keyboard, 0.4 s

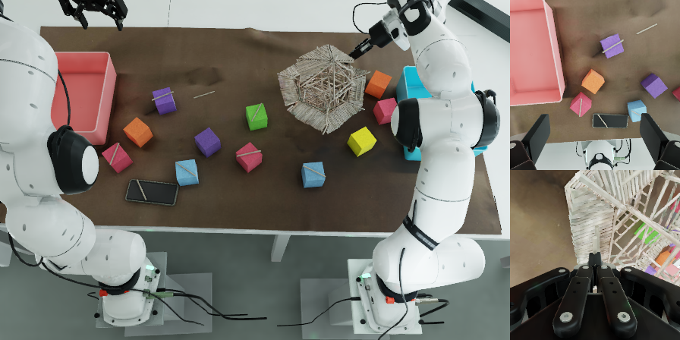R 314 1047 851, -66 73 -16, -42 -54 -73, 3. L -384 765 723, 1 100 -4, 100 -2 -8, 88. Camera 1197, 1 92 39, 100 -1 0

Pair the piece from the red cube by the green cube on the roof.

R> d1 f3 w1 z15 L> d8 f44 w5 i3 e8 l4 x52
